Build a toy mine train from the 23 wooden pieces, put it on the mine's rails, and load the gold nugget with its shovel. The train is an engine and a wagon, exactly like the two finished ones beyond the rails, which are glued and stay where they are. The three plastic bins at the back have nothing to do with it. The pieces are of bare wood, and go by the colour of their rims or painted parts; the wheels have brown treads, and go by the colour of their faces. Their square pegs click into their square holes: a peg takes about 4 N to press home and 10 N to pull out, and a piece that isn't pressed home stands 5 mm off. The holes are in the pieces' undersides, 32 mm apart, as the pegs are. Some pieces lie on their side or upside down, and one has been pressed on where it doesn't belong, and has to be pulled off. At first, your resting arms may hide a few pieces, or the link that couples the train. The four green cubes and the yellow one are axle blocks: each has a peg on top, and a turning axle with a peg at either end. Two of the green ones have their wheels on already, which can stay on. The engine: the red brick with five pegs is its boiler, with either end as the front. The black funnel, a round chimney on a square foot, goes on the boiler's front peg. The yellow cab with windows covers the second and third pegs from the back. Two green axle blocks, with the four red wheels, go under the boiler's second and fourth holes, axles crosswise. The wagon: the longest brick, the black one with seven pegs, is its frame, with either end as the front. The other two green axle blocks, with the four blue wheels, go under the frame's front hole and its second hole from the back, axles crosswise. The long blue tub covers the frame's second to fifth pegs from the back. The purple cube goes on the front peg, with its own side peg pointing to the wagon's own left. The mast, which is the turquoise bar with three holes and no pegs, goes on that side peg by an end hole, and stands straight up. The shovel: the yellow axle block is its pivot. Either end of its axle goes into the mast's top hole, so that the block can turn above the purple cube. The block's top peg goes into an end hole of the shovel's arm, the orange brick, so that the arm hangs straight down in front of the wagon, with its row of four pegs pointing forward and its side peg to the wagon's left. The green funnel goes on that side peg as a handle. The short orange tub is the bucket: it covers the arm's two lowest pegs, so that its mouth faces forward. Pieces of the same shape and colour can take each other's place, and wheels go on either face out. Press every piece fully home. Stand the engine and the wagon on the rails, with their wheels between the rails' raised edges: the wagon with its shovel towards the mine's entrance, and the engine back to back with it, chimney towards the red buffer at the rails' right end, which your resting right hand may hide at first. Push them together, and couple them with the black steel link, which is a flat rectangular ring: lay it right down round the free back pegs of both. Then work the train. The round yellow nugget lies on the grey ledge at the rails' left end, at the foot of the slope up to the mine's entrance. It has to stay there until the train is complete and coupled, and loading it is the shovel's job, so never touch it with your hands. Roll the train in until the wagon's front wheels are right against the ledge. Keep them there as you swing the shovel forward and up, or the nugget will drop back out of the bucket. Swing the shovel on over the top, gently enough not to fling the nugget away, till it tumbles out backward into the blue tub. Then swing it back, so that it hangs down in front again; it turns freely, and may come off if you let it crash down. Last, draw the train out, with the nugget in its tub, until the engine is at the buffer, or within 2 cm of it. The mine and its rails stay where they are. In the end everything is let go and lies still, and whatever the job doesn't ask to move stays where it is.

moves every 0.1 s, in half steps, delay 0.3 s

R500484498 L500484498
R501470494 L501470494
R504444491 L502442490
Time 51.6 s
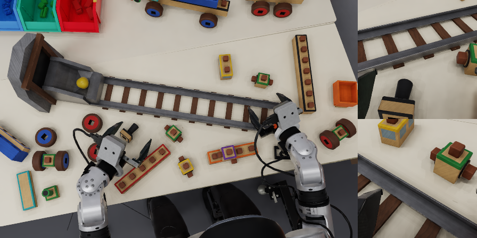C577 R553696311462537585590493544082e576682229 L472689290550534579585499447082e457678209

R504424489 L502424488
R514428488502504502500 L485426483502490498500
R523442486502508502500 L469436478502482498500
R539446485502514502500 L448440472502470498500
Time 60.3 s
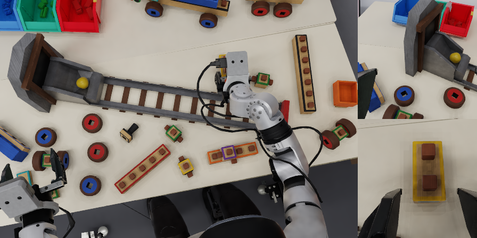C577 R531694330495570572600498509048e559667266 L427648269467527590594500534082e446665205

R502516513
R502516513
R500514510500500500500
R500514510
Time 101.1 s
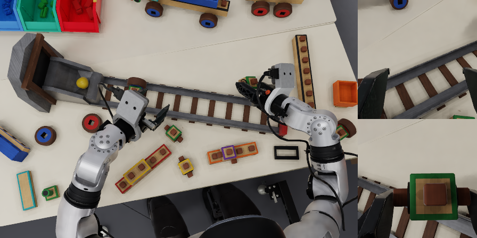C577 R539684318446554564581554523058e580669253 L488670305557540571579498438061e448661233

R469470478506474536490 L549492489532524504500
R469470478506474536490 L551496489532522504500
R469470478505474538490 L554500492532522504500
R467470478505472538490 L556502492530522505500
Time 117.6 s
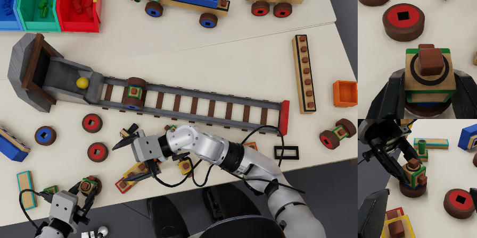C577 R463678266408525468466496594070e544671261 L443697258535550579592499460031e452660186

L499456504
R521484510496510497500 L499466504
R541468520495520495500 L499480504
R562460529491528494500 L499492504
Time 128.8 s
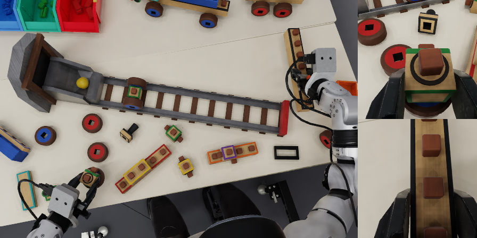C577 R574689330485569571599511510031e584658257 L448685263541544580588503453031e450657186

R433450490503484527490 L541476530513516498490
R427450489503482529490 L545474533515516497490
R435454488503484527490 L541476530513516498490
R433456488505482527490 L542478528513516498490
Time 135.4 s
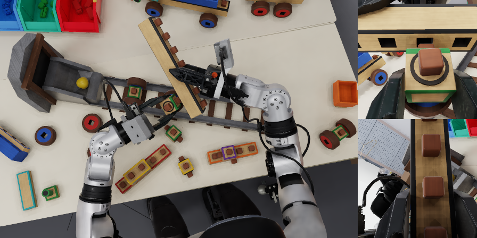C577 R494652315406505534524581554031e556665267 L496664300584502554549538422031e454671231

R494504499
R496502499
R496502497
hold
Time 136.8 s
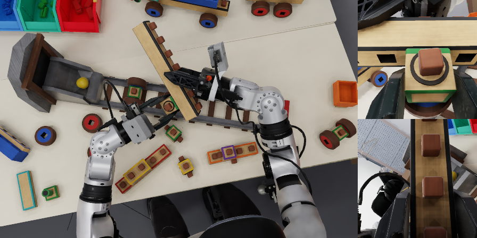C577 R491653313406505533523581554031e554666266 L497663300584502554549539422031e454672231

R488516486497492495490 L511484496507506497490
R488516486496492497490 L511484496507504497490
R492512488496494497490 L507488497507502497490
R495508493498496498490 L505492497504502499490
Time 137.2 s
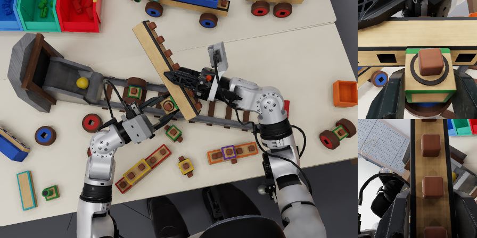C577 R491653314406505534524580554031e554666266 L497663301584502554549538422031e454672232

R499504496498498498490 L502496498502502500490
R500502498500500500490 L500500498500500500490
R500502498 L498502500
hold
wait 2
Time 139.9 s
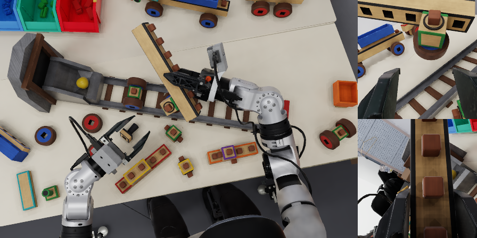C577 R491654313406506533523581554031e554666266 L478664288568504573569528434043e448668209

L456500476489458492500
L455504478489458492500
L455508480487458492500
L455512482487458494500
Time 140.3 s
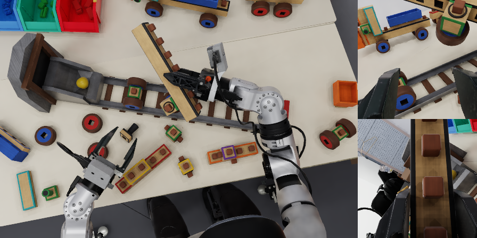C577 R491654313406506533523581554031e554666266 L470664283548506588585520452043e449665198

L457516482485458493500
L454520484485458493500
L454524484483458491500
L453528487483458491500
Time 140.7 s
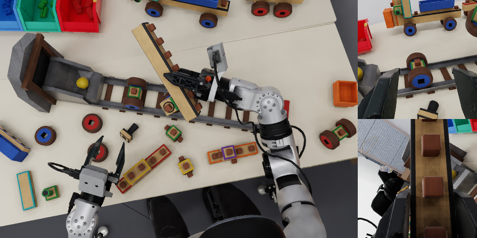C577 R491654313406506533523581554031e554666266 L462666280525511596596512474043e451664191

L453530487483458493500
L451534489483458493500
L451536489483458493500
L450542493481458491500
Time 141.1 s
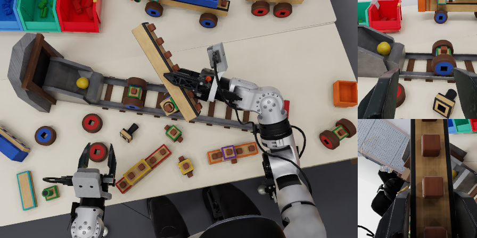C577 R491654313406506533523581554031e554666266 L454669278501518598600506498043e453665188

L452548493481458491500
L448552495479458490500
L444556494479458490500
L442558498479458490500
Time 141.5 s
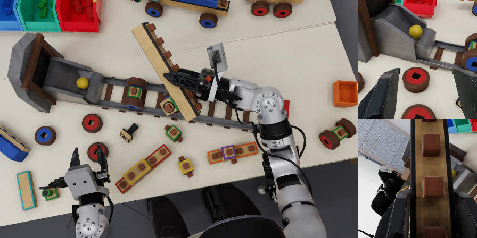C577 R491654313406506533523581554031e554666266 L446672278478525594597501523043e453667191

L439560499479456490500
L437564501479456490500
L437566501477458490500
L456552496483472495500
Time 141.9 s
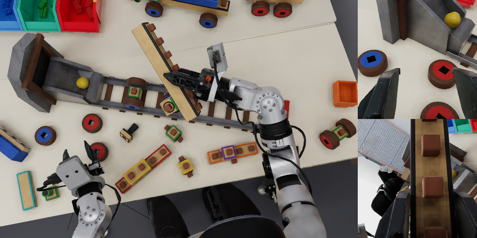C577 R491654313406505533523581554031e554666266 L437679279457534584589498546043e453671197

L462546495485476495500
L464542496486478498500
L461538501488478498500
L466534498488482500500
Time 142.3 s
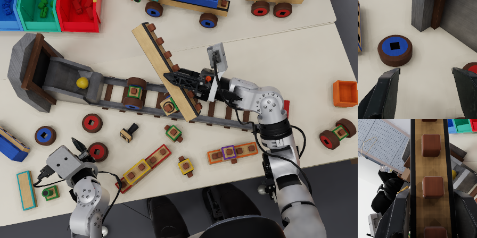C577 R491654313406505533523581554031e554666266 L428687280444544570577498564043e454675205

L476524496492488501500
L481520494494490501500
L482516497494490501500
L482516499494490501500
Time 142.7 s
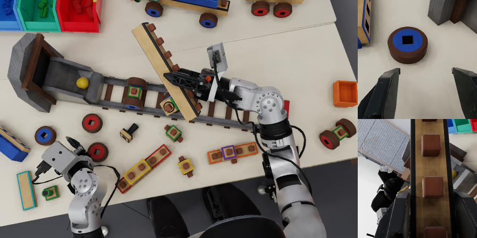C577 R491654313406505533523581554031e554666266 L423692281438549561570499572043e454676210

L482514497494492501500
L483516495493492503500
L482514497495492503500
L486512498495494503500
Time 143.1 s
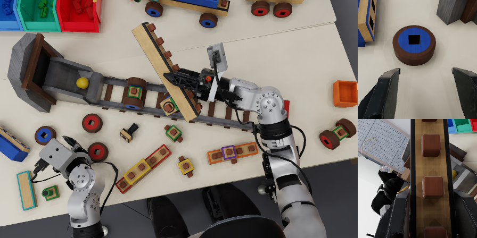C577 R491654313406505533523581554031e554666266 L420694282436551557566499575043e454677212

L491508496
L495504495
L497502495
L498502498
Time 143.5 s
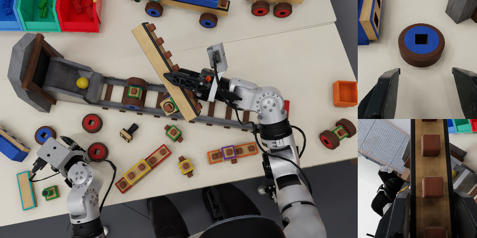C577 R491654313406505533523581554031e554666266 L418696282434552554563500578043e455677214

L498502498
L498502498
hold
hold
hold
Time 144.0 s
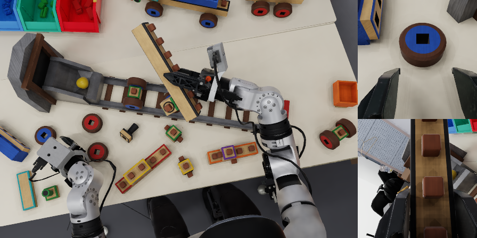C577 R491654313406505533523581554031e554666266 L418697282433552553563501578043e455677214

L498500498500500500525
L498500498500500500525
L500500500500500500514
hold
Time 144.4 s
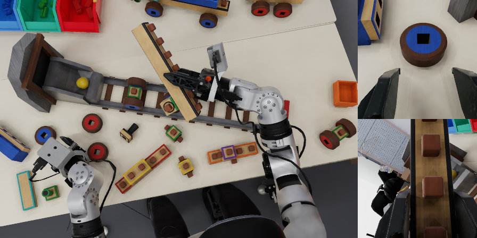C577 R491654313406505533523581554031e554666266 L418697282433552553563502578049e455677214

hold
hold
hold
L495500503
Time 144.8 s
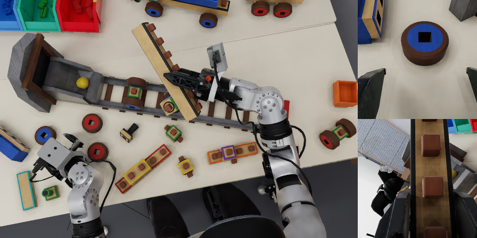C577 R491654313406505533523581554031e554666266 L418697282433552553563502578068e455677214

L491504506
L486506508
L486508510502498500500
L488510510
L490510508
L492512509
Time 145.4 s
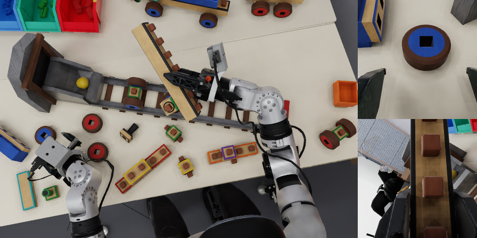C577 R491654313406505533523581554031e554666266 L416697282432552553562502578068e454677215

L490510508
L490510508
L490510508
L488510510
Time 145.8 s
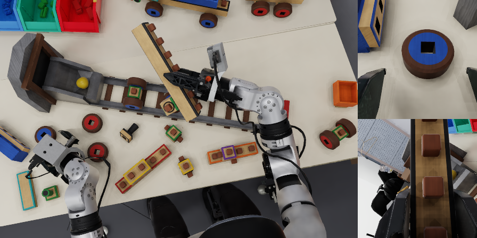C577 R491654313406505533523581554031e554666266 L414699284432551552561501579068e454676216

L490510508500502502500
L488510508
L488508508
L488508510
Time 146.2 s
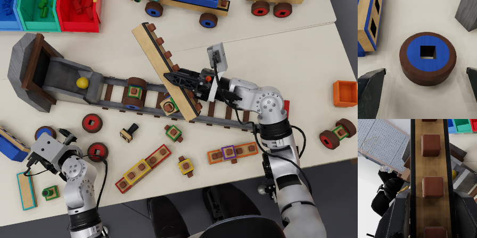C577 R491654313406505533523581554031e554666266 L412700285432551552562501579068e454676218

L488508510
L488508510
L490508508
L493506505
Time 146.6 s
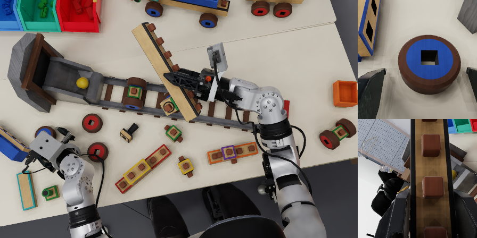C577 R491654313406505533523581554031e554666266 L410702287432551553562501578068e454676220

L498502502
hold
hold
hold
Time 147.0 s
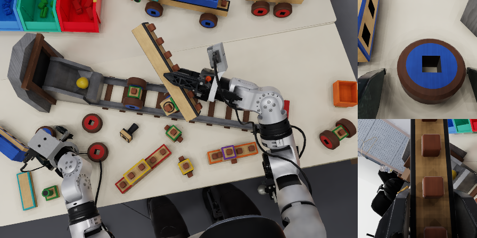C577 R491654313406505533523581554031e554666266 L409703288432551553562501579068e454675222

hold
L502498502500500500460
L502498502500500500460
L500500502500500500460
L502500502500500500460
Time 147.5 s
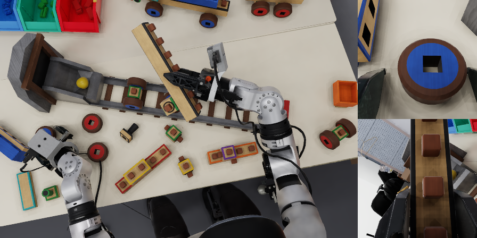C577 R491654313406505533523581554031e554666266 L409703288432551553562502578061e454675222

L500500500500500500460
L500500500500500500460
L500492500
L500484500
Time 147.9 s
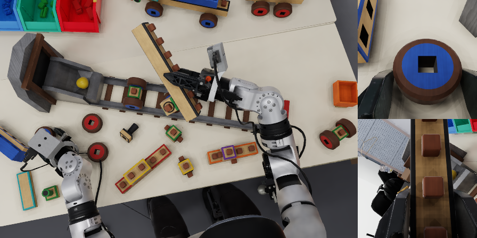C577 R491654313406505533523581554031e554666266 L409703288432551553562501578051e454675222

L500470500
L498460500
L516452501506508501490
R498500500502498498490 L534450502509516504490
R498498500 L550442503515526507490
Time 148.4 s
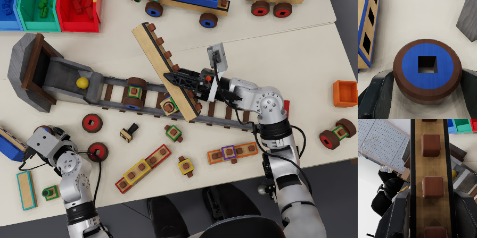C577 R491654313406505533523581554031e554666266 L409700288432551553563503578051e453675221

R498500502503496496490 L558436502517530509490
R498506500 L548446503513524506490
R500506500501494496490 L550446503515526507490
R498504500502494498490 L553444501515528507490
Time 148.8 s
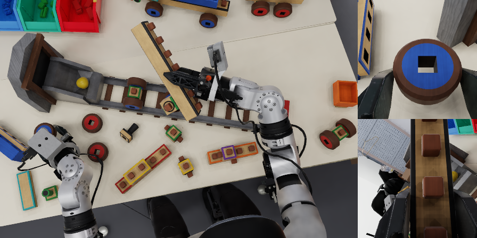C577 R491653313405505532523580555031e554665267 L414692288436546562570501571051e452674217

R500504502 L543454498513524506490
R498504502500496498490 L549450501515526507490
R500502502503494496490 L553450497515528507490
R500502502503494496490 L543458498513522506490
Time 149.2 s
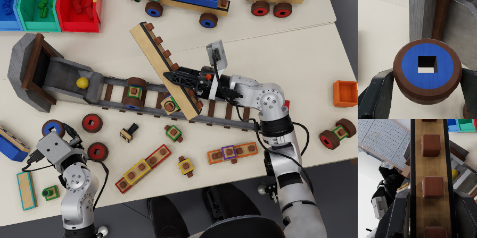C577 R491653313405506529522579557031e555664268 L423683289445538575581500559051e451673211

R500504502 L545456498515524507490
R500504500500494498490 L553454497515528507490
L539464497511522506490
R500502502502496498490 L543460498515522507490
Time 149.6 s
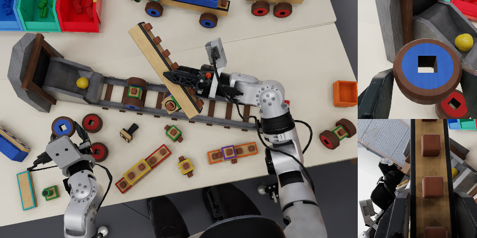C577 R491653313404507527522578558031e555662269 L432675289456530585589500546051e450671207

R498502502502494498490 L552460495515528507490
R500500502502494498490 L564454493518534511490
R501500504502494498490 L566452496520536514490
R500500502502494498490 L566456496520536512490
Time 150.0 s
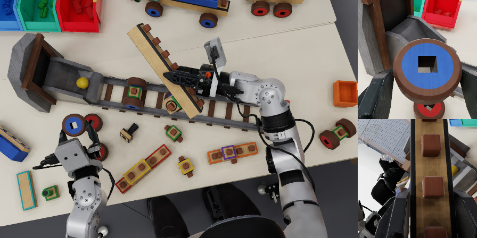C577 R491654313403507524521578559031e555661269 L441669289470522593595501531051e449670204

R500500502504494499490 L568460496520536512490
R502498502504494499490 L568464496518536511490
R502498502502494498490 L570468496518536513490
R502496502502494498490 L570476496516536513490
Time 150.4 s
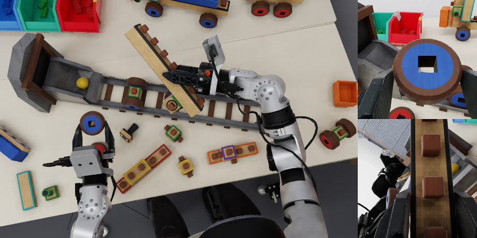C577 R490654313402508521519577561031e555659270 L453662289491510599599505509051e449668201

R500496500502494498490 L571478499518536511490
R500496500503494496490 L573482501518536511490
R500494498503494496490 L573486501516538511490
R500494498503492496490 L571492503514536511490
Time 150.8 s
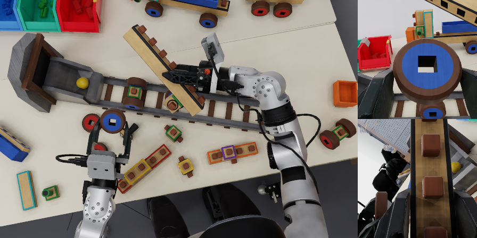C577 R490653313402508517518576563031e555656271 L466656289513499599598513487051e449668202

R501494496502494498490 L564496506515534509490
L544502504509522506490
R502496498502496500490 L536506504505518505490
R503494496 L534506504505518505490
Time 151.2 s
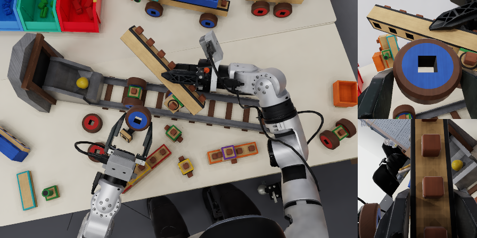C577 R490652313401510513516574565031e554654272 L480652289537490592591523466051e449669206

R502494498502496498490 L533502506508518503490
R502492498 L528504505506514503490
R500494498 L518504503502510500490
R502496498 L513506504502508500490
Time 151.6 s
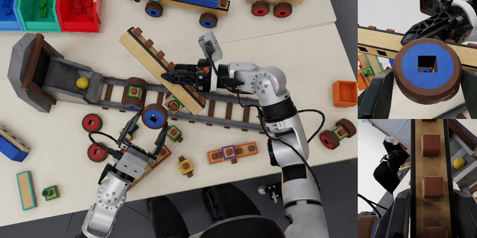C577 R490652312401510511515574566031e554653272 L488651290549487586585529456051e449670210

R502494500 L511504504502506500490
R500492498502498502490 L513502504502506500490
R502492498 L513502504502508500490
R502490498502496502490 L513504504502508500490
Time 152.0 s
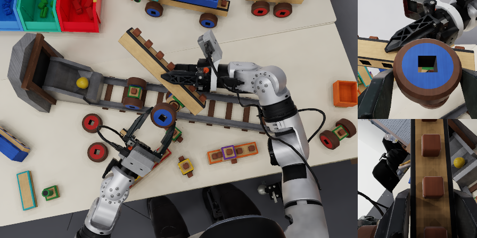C577 R489652312401511511516573567031e554653273 L492652290556485582581532451051e449671213

R502490498 L509504504
R502494500 L504504503
R504498503
R504498503
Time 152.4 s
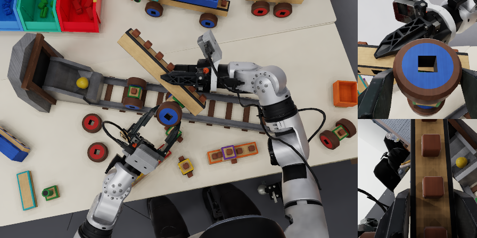C577 R489651311401511509514573567031e554652273 L494652291560485579578535448051e450672215

R504498503
R502496502
hold
hold
